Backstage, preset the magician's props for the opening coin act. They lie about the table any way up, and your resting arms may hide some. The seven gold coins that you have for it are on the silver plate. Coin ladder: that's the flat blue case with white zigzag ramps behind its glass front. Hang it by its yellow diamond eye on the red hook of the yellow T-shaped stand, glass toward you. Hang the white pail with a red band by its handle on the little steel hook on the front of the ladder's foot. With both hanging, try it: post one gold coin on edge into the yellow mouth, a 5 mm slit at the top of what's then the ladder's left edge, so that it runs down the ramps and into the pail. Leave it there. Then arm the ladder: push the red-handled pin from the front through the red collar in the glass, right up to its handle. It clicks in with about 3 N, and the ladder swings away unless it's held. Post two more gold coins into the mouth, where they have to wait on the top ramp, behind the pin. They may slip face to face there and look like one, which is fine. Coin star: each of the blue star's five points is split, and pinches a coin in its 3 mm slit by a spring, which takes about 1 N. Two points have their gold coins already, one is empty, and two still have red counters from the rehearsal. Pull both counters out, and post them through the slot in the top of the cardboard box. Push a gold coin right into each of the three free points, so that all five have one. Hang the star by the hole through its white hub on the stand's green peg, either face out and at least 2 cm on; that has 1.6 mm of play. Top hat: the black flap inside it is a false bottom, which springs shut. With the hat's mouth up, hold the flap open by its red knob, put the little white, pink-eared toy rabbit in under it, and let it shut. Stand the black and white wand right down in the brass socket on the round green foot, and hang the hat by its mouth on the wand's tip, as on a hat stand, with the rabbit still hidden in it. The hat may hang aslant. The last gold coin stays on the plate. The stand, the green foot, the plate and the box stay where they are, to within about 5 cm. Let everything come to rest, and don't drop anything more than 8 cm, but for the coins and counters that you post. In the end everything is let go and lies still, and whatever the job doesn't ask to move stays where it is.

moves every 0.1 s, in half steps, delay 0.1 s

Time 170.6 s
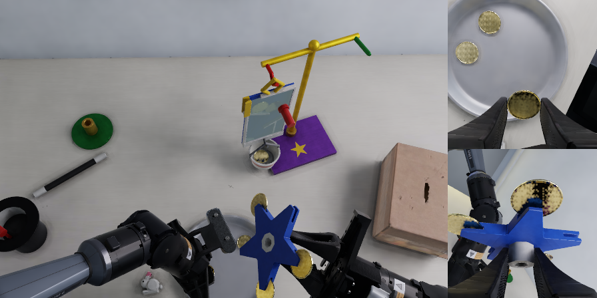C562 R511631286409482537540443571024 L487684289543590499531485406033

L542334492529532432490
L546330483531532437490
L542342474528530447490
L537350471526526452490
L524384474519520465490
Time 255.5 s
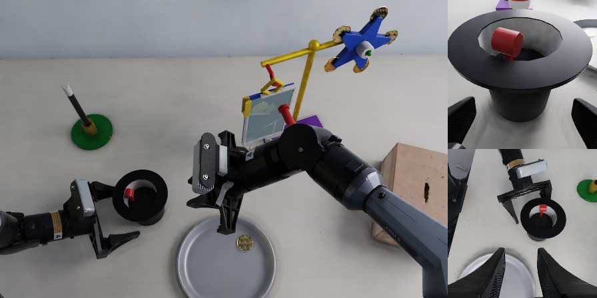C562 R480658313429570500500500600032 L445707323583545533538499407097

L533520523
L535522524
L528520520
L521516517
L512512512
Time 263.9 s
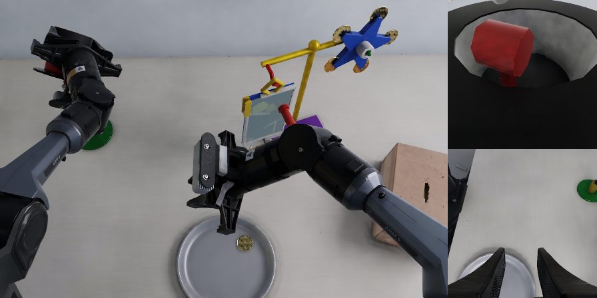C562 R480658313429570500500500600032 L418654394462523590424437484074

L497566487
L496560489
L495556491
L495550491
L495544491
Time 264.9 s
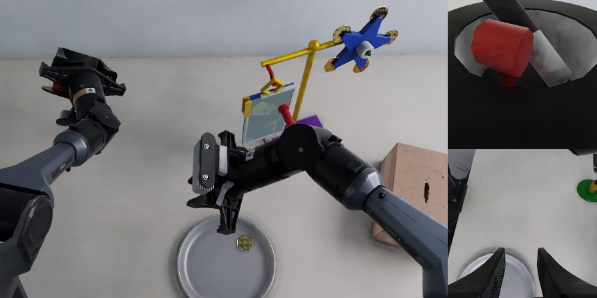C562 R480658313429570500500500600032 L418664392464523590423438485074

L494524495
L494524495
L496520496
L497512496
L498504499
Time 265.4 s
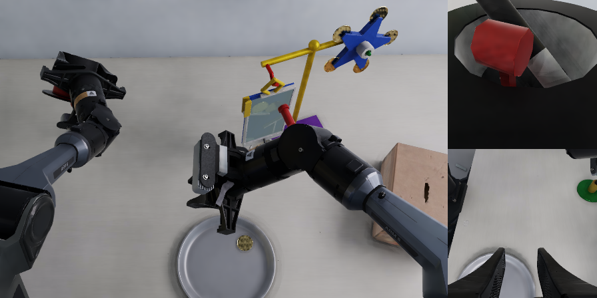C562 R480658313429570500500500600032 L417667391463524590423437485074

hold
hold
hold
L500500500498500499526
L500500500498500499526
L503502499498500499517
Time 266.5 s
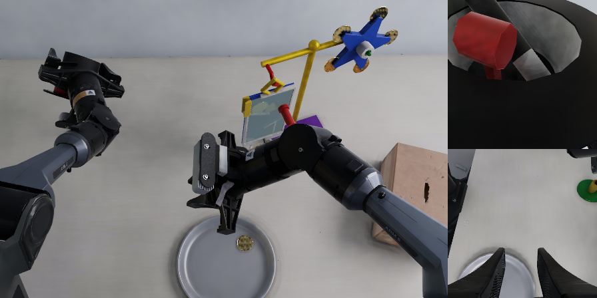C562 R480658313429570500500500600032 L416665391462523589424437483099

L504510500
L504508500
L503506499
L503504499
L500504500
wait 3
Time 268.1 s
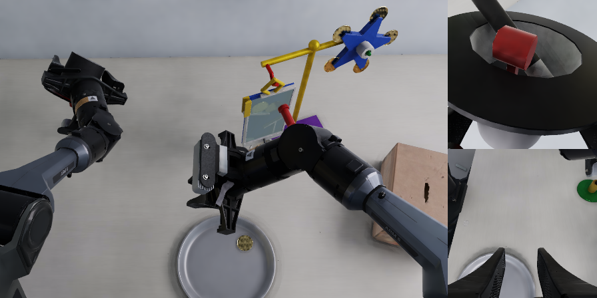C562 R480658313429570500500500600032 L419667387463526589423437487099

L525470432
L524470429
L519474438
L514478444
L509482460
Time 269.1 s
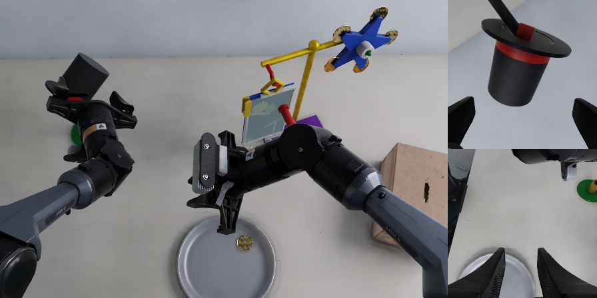C562 R480658313429570500500500600032 L426662371463525589423437486099

L496488494
L496490494
L496492496
L497496496
hold
hold
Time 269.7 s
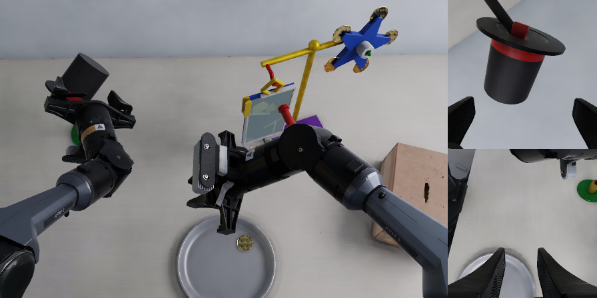C562 R480658313429570500500500600032 L425661370462524589424437484099

hold
hold
hold
hold
hold
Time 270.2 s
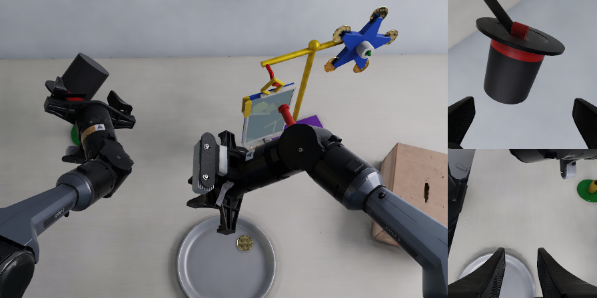C562 R480658313429570500500500600032 L425661370462524589424437484099

hold
hold
hold
hold
hold
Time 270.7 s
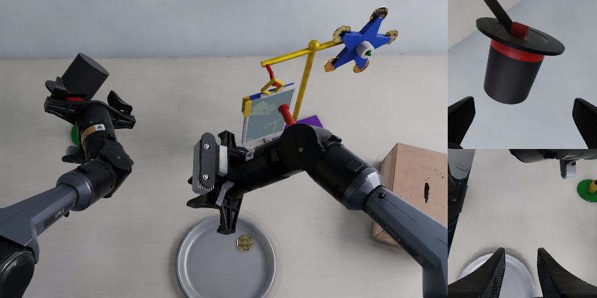C562 R480658313429570500500500600032 L425661370462524589424437484099

hold
hold
hold
hold
hold
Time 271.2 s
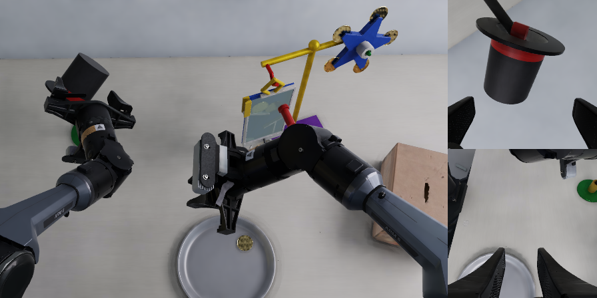C562 R480658313429570500500500600032 L425661370462524589424437484099

done
